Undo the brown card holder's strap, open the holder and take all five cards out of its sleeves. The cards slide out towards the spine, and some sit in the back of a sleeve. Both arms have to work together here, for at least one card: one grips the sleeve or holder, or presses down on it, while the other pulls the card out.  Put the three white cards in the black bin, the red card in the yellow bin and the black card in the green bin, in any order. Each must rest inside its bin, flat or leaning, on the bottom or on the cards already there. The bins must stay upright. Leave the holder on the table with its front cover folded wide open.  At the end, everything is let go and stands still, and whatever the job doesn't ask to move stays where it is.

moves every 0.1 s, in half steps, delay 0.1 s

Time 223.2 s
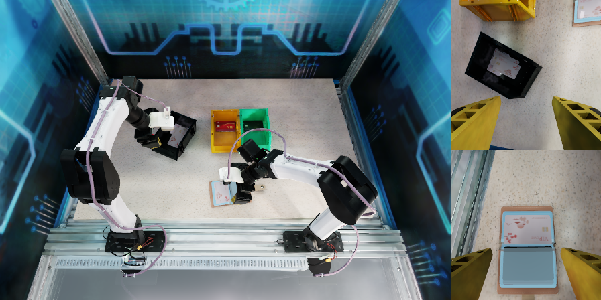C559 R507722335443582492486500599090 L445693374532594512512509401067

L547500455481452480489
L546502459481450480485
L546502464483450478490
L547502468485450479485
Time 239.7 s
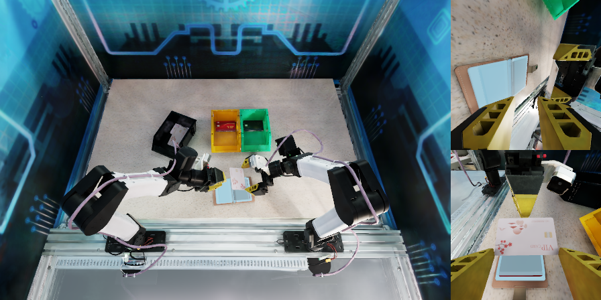C559 R518712341410542491490500599084 L503715340583554510553416513030

L531434507510510472500
L530436505512510474500
L527436506512510474500
L527436506512510474500
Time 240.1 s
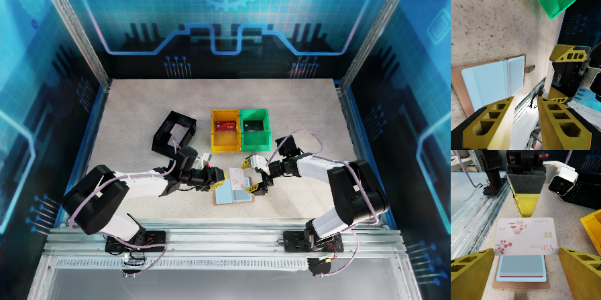C559 R518712340410542490489500599084 L504714340585552509551415513030

L525440507511508476500
L522448509512506481500
L518456510511504484500
L514464510510502488500
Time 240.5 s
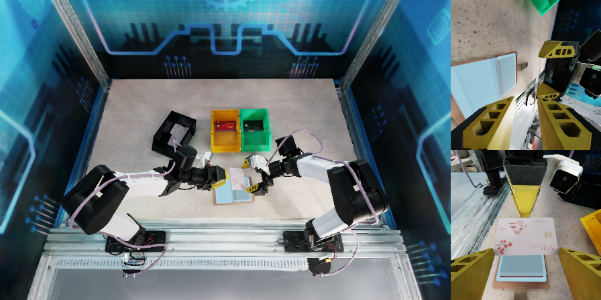C559 R518712340410542490489500599084 L506710339588547507546412511030

L510472509509500492500
L506480508507500496500
L503488505
L499494502
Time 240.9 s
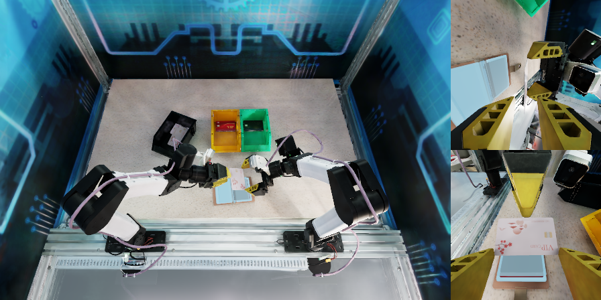C559 R518712340410542490489500599084 L507706341590542508542409507030

hold
L498504501
L498506499
L498506499
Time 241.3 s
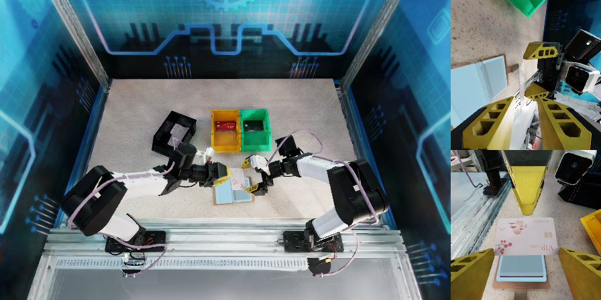C559 R518712340410542490489500599084 L508706341591542508541409507030

L498506501
L498506501
L498506499
L498506499
L498506499
L498506499
L498506499
L498506499
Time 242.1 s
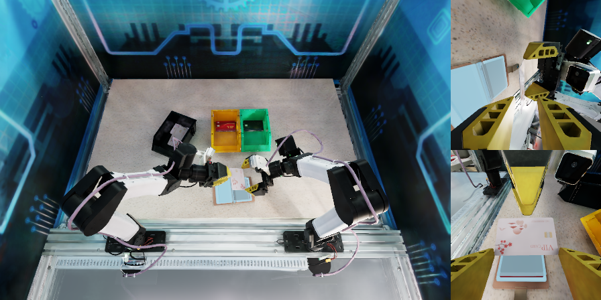C559 R518712340410542490489500599084 L508706341590542508541409506030

L498504501
hold
hold
hold
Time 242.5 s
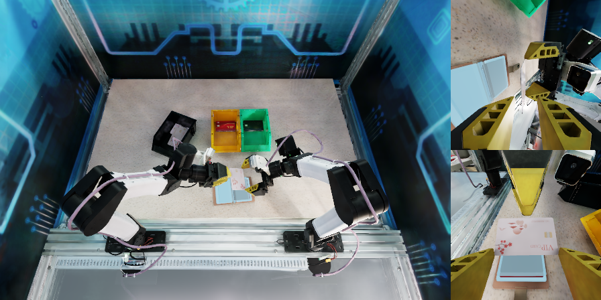C559 R518712340410542490489500599084 L507706341590542508542409507030

hold
L510508501
L520516502
L527520502
L524514503
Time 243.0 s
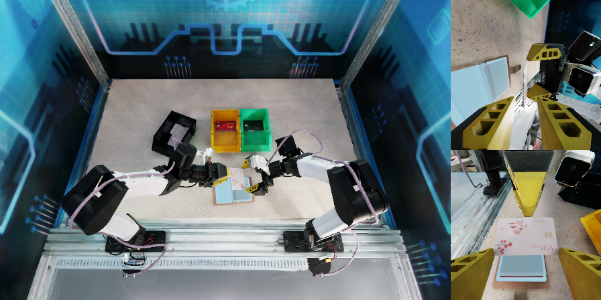C559 R518712340410542490489500599084 L508709341589544509544410508030

L526504504
L525498505502500494500
L530502505502500494500
L529504502
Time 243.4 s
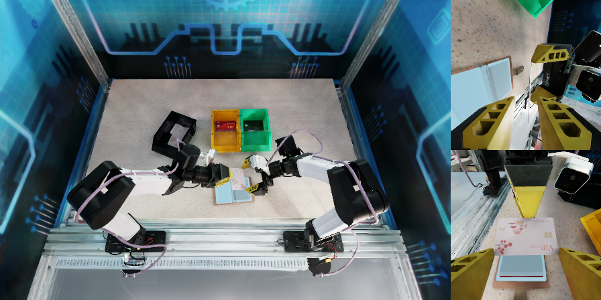C559 R518712341410542490489500599084 L509710342589545509544411507030

L529506502
L526502504
L522498502500500494500
L516494501500500494500
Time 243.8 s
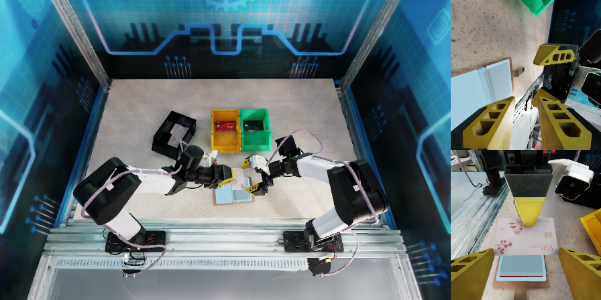C559 R518712341410542490489500599084 L512712342589545509544411507030

L515494500
L515496500
L513496500499500496470
L511498499499500496470
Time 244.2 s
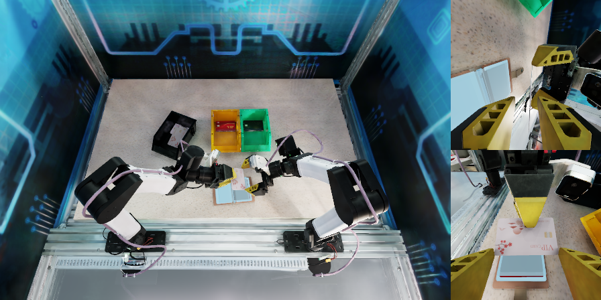C559 R518712341410542490489500599084 L512712342589544509543410507020

L506498500499500498489
L501504498
R498496499 L501504498
R498496499 L501504498
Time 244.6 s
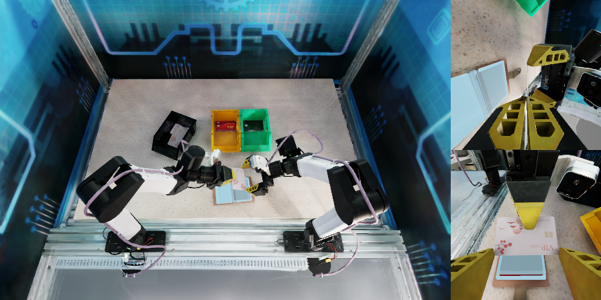C559 R519713341410543491490500599084 L514711342590542509542409506000

R498496499 L501504498
R498496499
R498496499
R498496501
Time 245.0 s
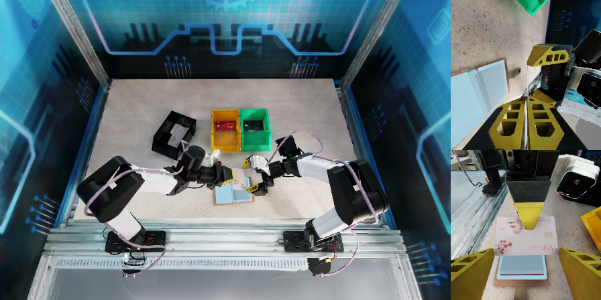C559 R519713340410543490490501599084 L514711342590542509542409507000

R498496501
R498496501
R498494501
R498494501
R498494501
R498494501
R498496501
R498496501
R498496501
R498496501
R498496501
R499496502
R499496502
R498496501
R498496501
R498496501
R499496502502500501514
R499496502502500501507
hold
L498498501
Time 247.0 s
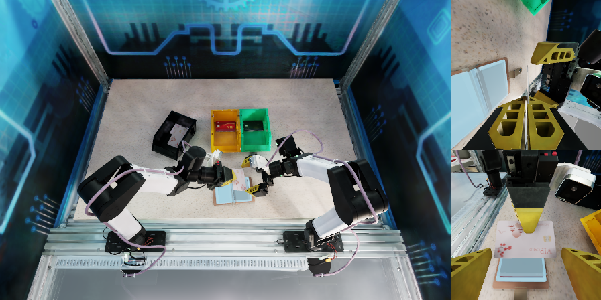C559 R518712340409541490489500599091 L514712342590543509542410508000

R504504501 L498496501
R504506501 L498496501
R504504501 L498496501
R504504501 L498496501
R524496505 L498496501
R541486508 L500496500
R541486508493506496493 L475484513506506508500
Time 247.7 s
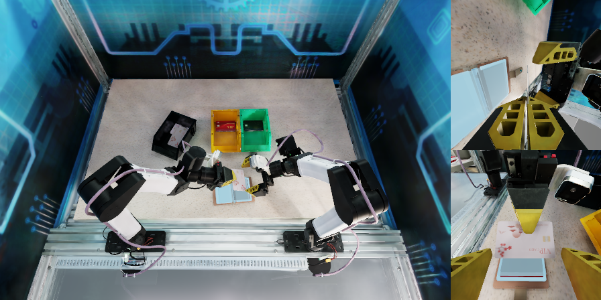C559 R520711342410542491490500600091 L514712342590543509543410508000

R529492500485508494493 L452472528508512515500
R516500488477510493500 L435460537511516520500
R511500493473514494492 L428458531510522524500
R509500498469518493492 L423472513506526529500
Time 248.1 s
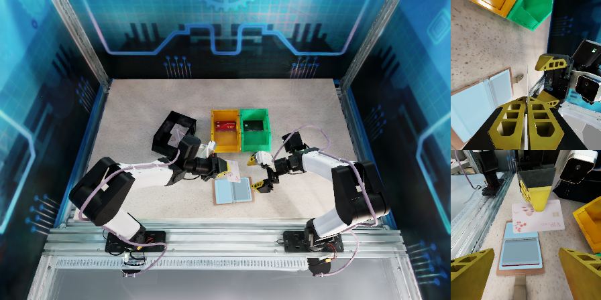C559 R523710343410543492494505600083 L508706350587548511548412503000

R510502501467520490500 L420486501501528532500
R512504503465522490492 L415490498499528531500
R511504505465522490492 L415490498499530531500
R511504505465522490500 L417492498498528529500
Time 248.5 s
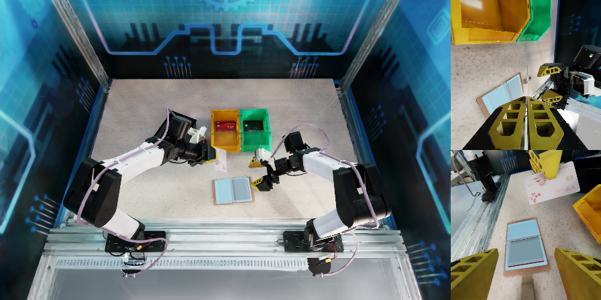C559 R524710343411545493502518598072 L496701358580560509560420493000

R510504507465524490492 L416502500495528530500
R510504509466524488492 L415516500493528531500
R510502509466524488500 L416518500490526533500
R510502509466524488492 L414518502492526533500
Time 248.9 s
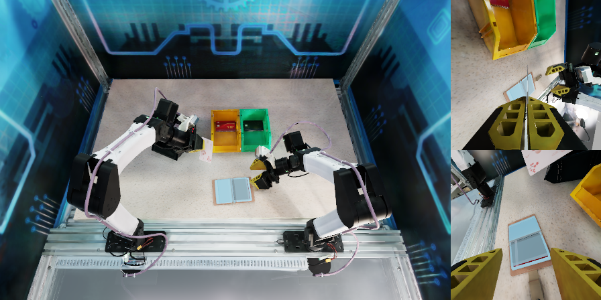C559 R524710344412548495513534593063 L482696366571571504570431481000

R510502509465522490492 L412516503494524534500
R508504509467522490500 L409516504495524532500
R508504509467522490492 L408516506495524532500
R510506507466524488492 L410516507492524533500
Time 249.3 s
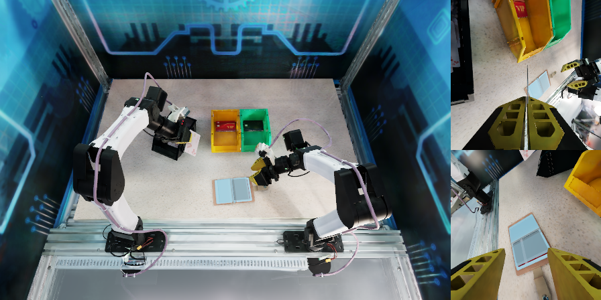C559 R525710345414550496523546586052 L469695373560580503577443471000

R510506507466524488500 L412514507492522533500
R510506507464524487492 L414516510492522533500
R508508507464524489492 L414518514492522535500
R508508507465522490500 L428520512491520531500
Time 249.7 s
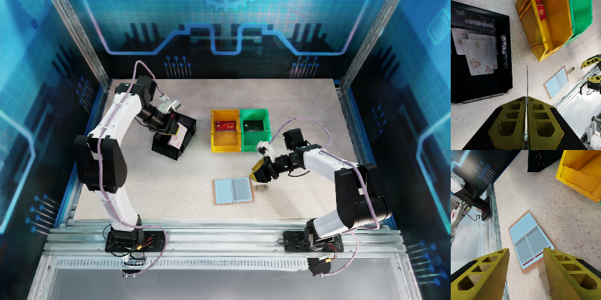C559 R525710346415553497533557575040 L457694381547588503582458461000

R508510507462524489492 L456530522485516523500
R508512507458528486492 L482538532481510515500
R509516505455530484489 L504552541478506510500
R510520503451530483492 L517562541475502507500
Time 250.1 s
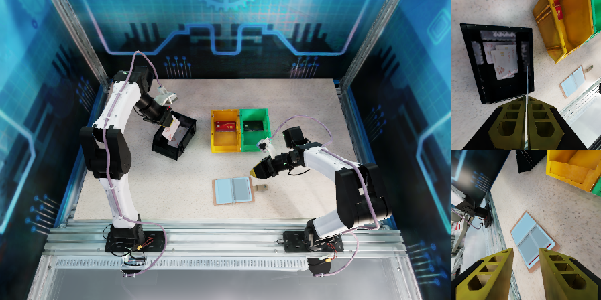C559 R526710347417556498542565564031 L452696389539592503583466456000

R508520502460522488500 L516550515475500505500
R507524504460524488495 L516552496475500505500
R508530502456524487495 L510558482474498505500
R508540502455526484500 L506566481473498507500
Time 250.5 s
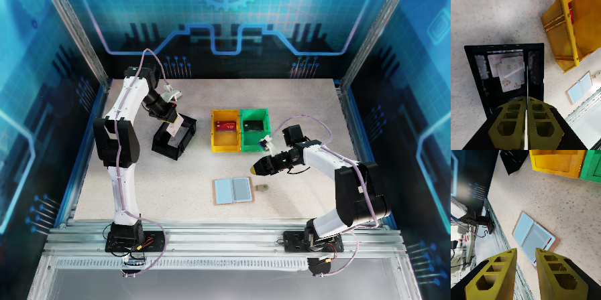C559 R526710348419559498551572546022 L454703397537593499583466456000

R508544502456524485500 L505572483473496507500
R506544500462522487500 L504566480475496507500
R506534500472516490500 L505548483480496504500
R504532501478514491500 L503544484482496503500
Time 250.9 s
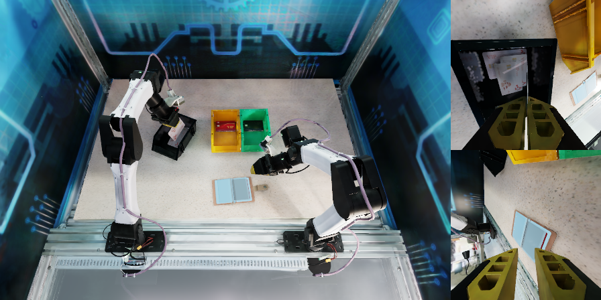C559 R527714349422562495559577527021 L454710396535593492584465458000

R504532499479512492500 L503544484482496503500
R504534501479512492500 L505548485482496503500
R504534501481510492500 L503550484482496505500
R504534501484510491500 L505550485482496505500
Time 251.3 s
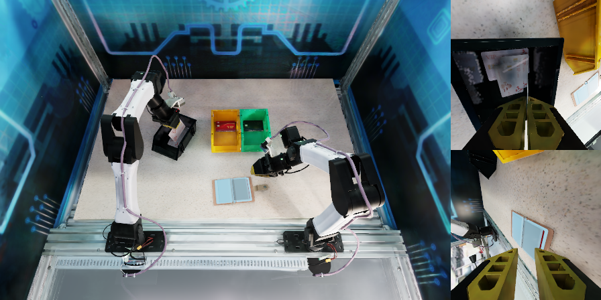C559 R527717348423563493562577515021 L454713397535593491584465459000

R503532503486510492500 L503548482482496505500
R501532502488508492500 L505546483482496503500
R502528501489506495500 L503540482484496504500
R502526499493504496500 L504536480484496504500
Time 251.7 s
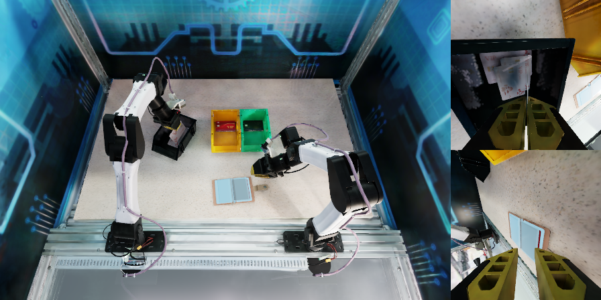C559 R528719349423564493563577509021 L454716397534594490584465459000

R501522498495502496500 L504532480484496504526
R501522498495502494500 L504532478483498501526
R501522496495500494500 L502532478483498501517
R501522496495500494500 L502532478483498501500
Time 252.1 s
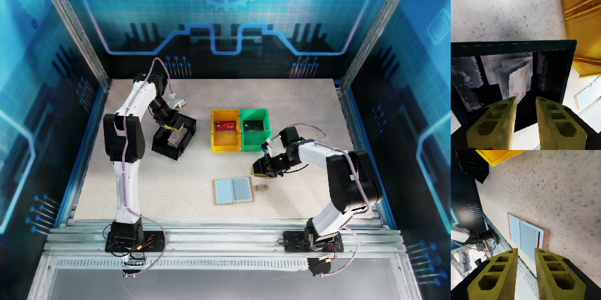C559 R528719349424564493564577508021 L455716397534594490585465459025

R502518494 L502526478485498502500
R501512496 L504516480489498501500
R501506496 L501508482491498502500
R501506496 L500502487494498500500
